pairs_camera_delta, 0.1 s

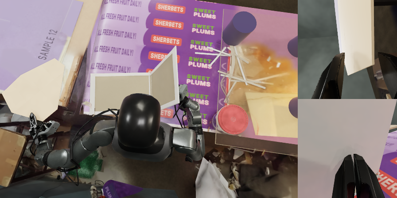R 54 -62 862, -81 -58 -8, 52 -77 38, 0. L -525 80 900, -43 -83 35, 8 35 93, 39. Camera 928, 2 -19 -98

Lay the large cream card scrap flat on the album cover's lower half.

R: position x=+0 y=+0 z=+0 rotation rx=-0.1 ry=-0.1 rz=+0.0 | L: position x=+0 y=-1 z=-3 rotation rx=-0.3 ry=-0.2 rz=+0.8 grip=+1
